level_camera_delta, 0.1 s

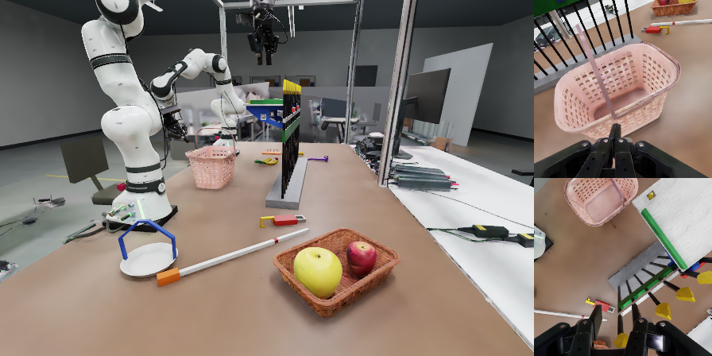R -9 -120 1049, 3 100 4, 74 -5 68, 40. L -430 230 1330, 71 63 -32, -55 20 -81, 0. Camera 454, 0 32 95, 100 0 0

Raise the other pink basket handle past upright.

R500500500500500500501 L470522463484498497500
